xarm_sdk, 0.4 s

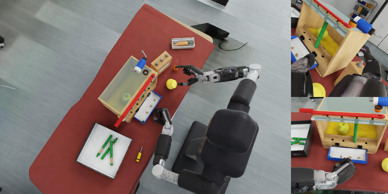R 329 -264 205, 86 49 -17, 51 -73 46, 85, tips 20 -15 139, 25 93 144, 4 36 87, -12 31 84, -31 30 83. L 370 -49 23, 81 -15 -57, -18 -98 0, 13, tips 14 25 139, 12 62 144, 15 37 84, 30 31 80, 47 27 75. Camera 324 192 1409, 10 -21 -97, -91 -42 0
right.set_servo_cartesian([328.9, -263.7, 205.4, 110.6, -60.4, 101.5])
right.set_gripper_position(704)
right.move_thumb(20.0, -15.1, 139.0)
right.move_index(25.1, 93.0, 144.2)
right.move_middle(4.2, 36.0, 87.4)
right.move_ring(-12.2, 30.9, 84.3)
right.move_little(-30.7, 30.2, 82.5)
left.set_servo_cartesian([370.2, -48.9, 22.9, -179.6, -55.0, -10.9])
left.set_gripper_position(109)
left.move_thumb(13.7, 25.0, 139.1)
left.move_index(12.3, 62.4, 143.9)
left.move_middle(14.5, 37.0, 84.0)
left.move_ring(29.7, 30.7, 79.9)
left.move_little(46.6, 26.9, 74.9)

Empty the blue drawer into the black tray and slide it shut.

right.set_servo_cartesian([328.9, -263.7, 205.4, 110.6, -60.4, 101.6])
right.set_gripper_position(732)
right.move_index(25.1, 92.8, 144.2)
left.set_servo_cartesian([326.7, -2.9, 70.0, -179.9, -55.9, -9.2])
left.set_gripper_position(0)
left.move_thumb(13.7, 25.3, 139.0)
left.move_index(12.3, 61.7, 143.7)
